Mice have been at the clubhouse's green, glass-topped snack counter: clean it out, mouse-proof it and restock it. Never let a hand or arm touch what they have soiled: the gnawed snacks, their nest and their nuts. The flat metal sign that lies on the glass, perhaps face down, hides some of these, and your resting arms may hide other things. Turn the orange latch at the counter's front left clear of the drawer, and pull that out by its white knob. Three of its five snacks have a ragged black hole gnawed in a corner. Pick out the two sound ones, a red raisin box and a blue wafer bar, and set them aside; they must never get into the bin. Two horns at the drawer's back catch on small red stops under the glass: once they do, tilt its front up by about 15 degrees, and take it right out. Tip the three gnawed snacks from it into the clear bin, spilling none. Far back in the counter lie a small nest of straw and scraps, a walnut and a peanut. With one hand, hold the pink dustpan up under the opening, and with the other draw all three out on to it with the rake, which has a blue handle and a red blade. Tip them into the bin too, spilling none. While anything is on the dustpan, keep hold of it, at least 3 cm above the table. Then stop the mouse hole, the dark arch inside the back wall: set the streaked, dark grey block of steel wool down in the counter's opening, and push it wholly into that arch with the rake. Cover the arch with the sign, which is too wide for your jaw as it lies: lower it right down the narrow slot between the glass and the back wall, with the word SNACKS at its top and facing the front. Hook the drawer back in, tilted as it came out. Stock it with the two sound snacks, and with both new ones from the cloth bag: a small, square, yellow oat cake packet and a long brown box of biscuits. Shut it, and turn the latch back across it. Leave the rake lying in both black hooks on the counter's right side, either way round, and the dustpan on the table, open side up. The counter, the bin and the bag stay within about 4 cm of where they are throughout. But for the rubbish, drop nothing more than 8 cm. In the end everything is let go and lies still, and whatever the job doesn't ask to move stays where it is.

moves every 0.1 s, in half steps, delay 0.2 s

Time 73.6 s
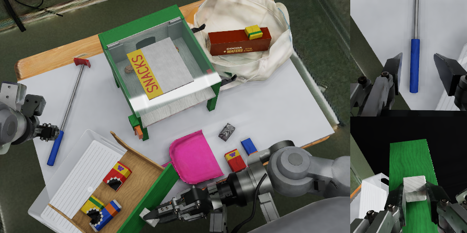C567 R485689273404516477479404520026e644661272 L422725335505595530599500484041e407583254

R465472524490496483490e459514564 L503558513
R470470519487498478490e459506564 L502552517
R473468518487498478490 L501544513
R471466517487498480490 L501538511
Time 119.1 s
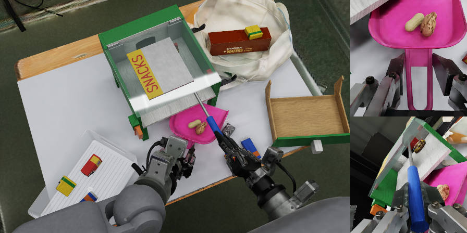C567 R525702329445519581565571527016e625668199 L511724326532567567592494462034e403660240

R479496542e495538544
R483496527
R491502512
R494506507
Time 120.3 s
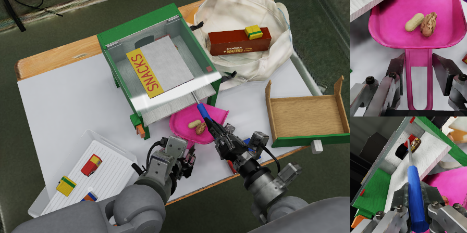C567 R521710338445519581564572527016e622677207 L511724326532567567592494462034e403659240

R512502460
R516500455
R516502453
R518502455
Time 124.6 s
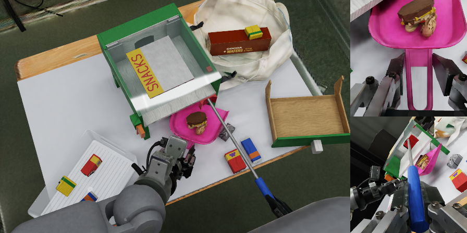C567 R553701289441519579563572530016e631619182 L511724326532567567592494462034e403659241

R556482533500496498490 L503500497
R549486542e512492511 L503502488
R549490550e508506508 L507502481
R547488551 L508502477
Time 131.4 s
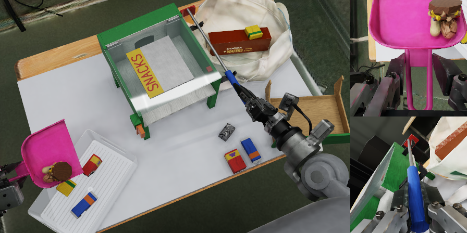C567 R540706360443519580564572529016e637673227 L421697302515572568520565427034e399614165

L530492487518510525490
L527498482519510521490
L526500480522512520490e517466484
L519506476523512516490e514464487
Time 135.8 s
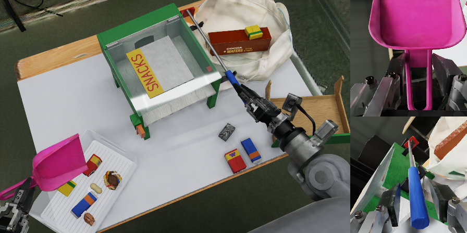C567 R543704359441520578563571529038e640668227 L428691294516532593499595468034e403605159

R529478493509484471506 L487486552478492480490
R519486482512480470509 L486492561478492480490
R515492473512480470506 L479498567476492479490
R511498464510482470508 L475502572478492480490
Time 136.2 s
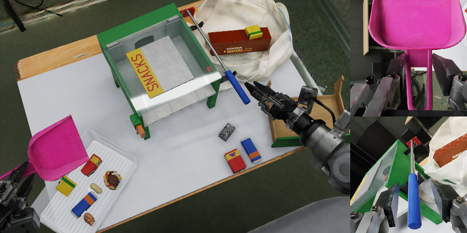C567 R548700356436527572571557541045e648657228 L426691303516547586518585450034e402608161

R507500458509482471506 L470506575480490480490
R503498474504488483500 L479504550488494489490
R500502475504488483505 L479508550488494491490
R496506466510484478500e509472496 L479522559480492482490
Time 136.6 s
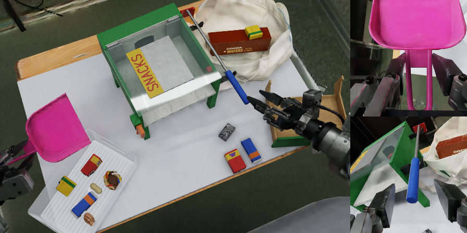C567 R550702348434536566574541553053e653647228 L423693316519557580531574440034e395616172

R497504472506488483500e505478495 L480510553487494486490
R494510476506488483506 L474516551486494488490
R489516470508484477505 L479530557482494483490
R491512477506488483500 L480520553487494486490
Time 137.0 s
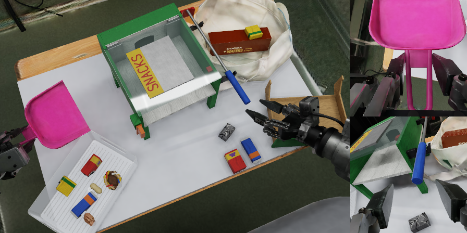C567 R549705342433542561574530561057e654642228 L421697323523565573540562432034e391622182

R486516482506486483500 L475526547485492488490e493538560
R480528482508484475500 L480536553480492482490e493546575
R481520487506488483500 L485526544487494486490
R473524493506486485500 L480534536483492485490
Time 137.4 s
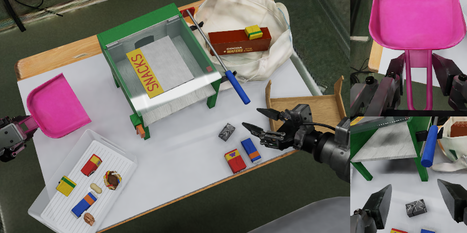C567 R547710337434550556570515569060e656639232 L419703333528571564548548426034e388628196

R469540500508482475500 L488548540477490478490
R469536507507484479500 L491554543475490477490
R473524510507488487500 L486558531472490478490
R485510509503494495500 L490558522472492478490
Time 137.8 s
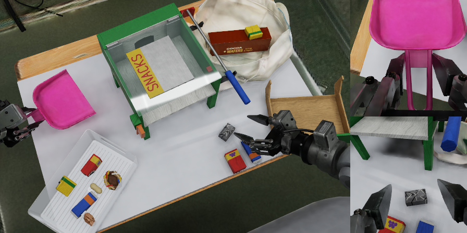C567 R541719335437559550563501578060e658638244 L419714341537576553558526423034e389635212

R492498506 L492558516474492479490
R499494506e499506496 L489536510486494488490
R499496504e500506494 L490532506493494494490
R499494506 L498534501493496494490
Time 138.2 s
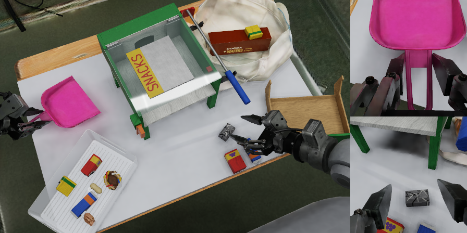C567 R540721335437561549560498580060e658638249 L418724344546578542563505422034e391641225

R499492506 L504536501493498494490
R499494506 L500524502
R499494506 L498520501
R499494506 L500518502
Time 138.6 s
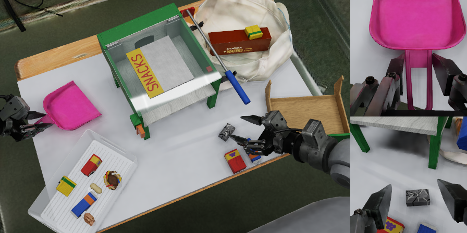C567 R540721335437561549561498579060e658639249 L418730344547579540564500423034e392643228

R499494506 L500516502
R499494506 L499514504
R499494504 L499514504e507516506
R500496502 L500512502e505516503
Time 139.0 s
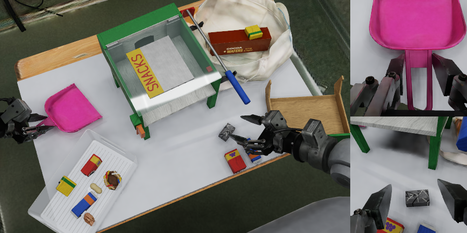C567 R540721336437560549561498579060e658639249 L418733344548578540564500423034e393645229

L501508502
L499508504
L500508502
L498506500
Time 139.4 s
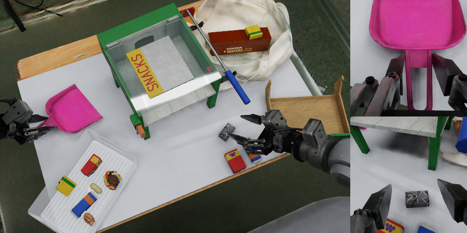C567 R540721336437560549561498579060e658639249 L418735344548578540564500423034e394646229

L498504500
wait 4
R500512502500502498500 L500502500498500500519
R497522505 L500502500498500500519
R490544506497504497500 L500502500500500500516
R489560510497506495500 L501496502502500499506
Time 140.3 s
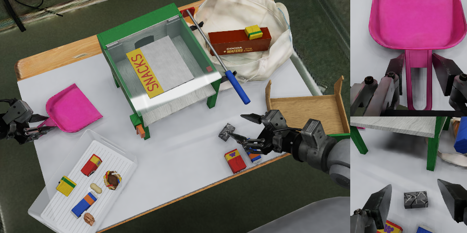C567 R539722336438560550562498579060e657641250 L418736344548579539565499424045e394647230

R485564509 L500486500
R485562509 L496476499
R490550508 L492448498
R490536506 L493424496502502500500
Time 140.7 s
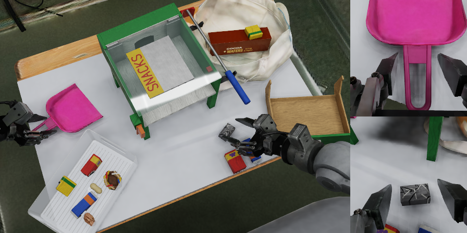C567 R537734339441562552564497577060e654649252 L417736343547579539565499424051e393646229

R493520502 L494438500
R496510501 L515442504502508499507
R498506500 L529434501500512498507
R499504498 L523436508502510500505
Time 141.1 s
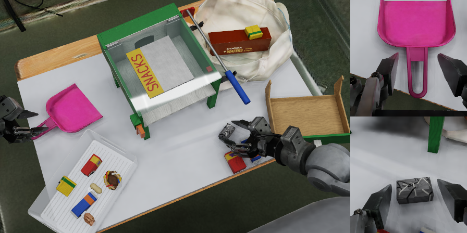C567 R536739340441562552564497577060e652654253 L417726341548579538563498422052e392642226

R499502498498500500470 L534446511502508500511
R499502498498500500470 L553450512502508500509
R498500500500500500479 L567446513502510500507
R500502500500500500488 L545462510502508499500
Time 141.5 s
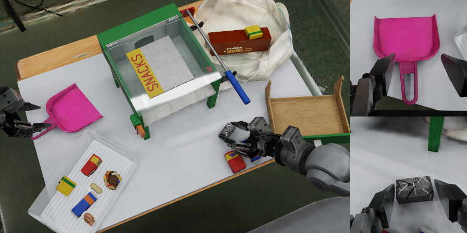C567 R536739340441562551564497577048e652654253 L422717342550579535559499420061e391639227

R500502500500500500488 L545464511502508499510e504504509
R499500498500500500488 L553460512500506500509
R499500498 L572448516502508499507
L547462510502506499500
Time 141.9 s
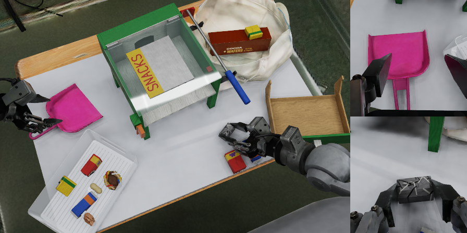C567 R536739340441562551564497577043e652654253 L431711344551580533556498417069e391638229

R500500500 L543462511502506499510
R500496500 L553456512502506500509
R500494500 L569446514502508499507
R500496500 L546460508502506499500
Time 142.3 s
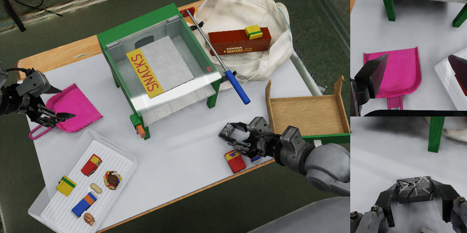C567 R536739339441562551564497577043e652654253 L442703346552580530553498415080e392638233

R500472500 L553452510502506500500
R498448500 L573434513502508500500
R484432500500508498490 L575432513504510499500
R471434499500514498490 L552448507502506499500
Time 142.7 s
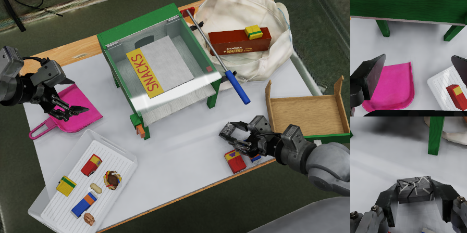C567 R536733339441562551564498576043e653653252 L453695348553580529549498413082e393636237

R467442493501510504490 L530468504
R457450497501514504490e476552481 L520478501e498474508
R449456499500522500490e456582485 L508486500e496472501
R434452493501518504490 L500492498
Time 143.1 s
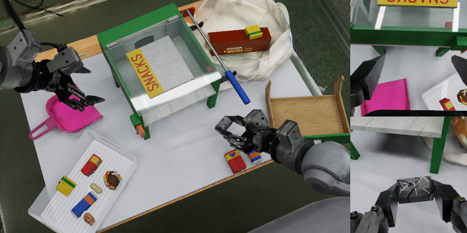C567 R532724340449564558573496569043e650657251 L461688349554579528547498412082e394633241

R427456496500518506490 L502492499
R431464503501520504490 L504492499
R430466501501516504490e427580535 L504490501
R451476500501510504490e460538550 L504492501e498478501
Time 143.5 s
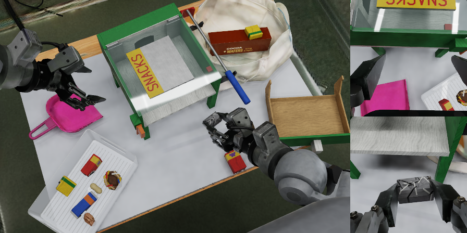C567 R521716340459563566583496556043e640673250 L460688349554580528547499412082e393630241

R458482504501504502490 L502494500e498474501
R465488508500506500490 L498496500
R469490509500508502490e462528536 L500496500
R473492508500506502490e476512545 L502496500
